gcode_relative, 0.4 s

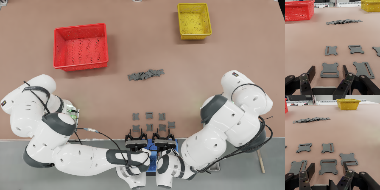R -149 -159 25, 84 -8 -53, -9 -100 1, 68. L -148 20 24, 85 5 -53, 5 -100 -2, 67. Camera -249 -21 1128, 30 0 -95, -1 -100 0

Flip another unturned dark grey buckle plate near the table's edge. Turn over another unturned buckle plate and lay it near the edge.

T1 G91 G1 X-0.9 Y-0.6 Z-7.6 A0.0 B0.2 C0.6 S67.2
T2 G91 G1 X0.2 Y0.1 Z-7.5 A0.0 B0.0 C0.0 S67.5
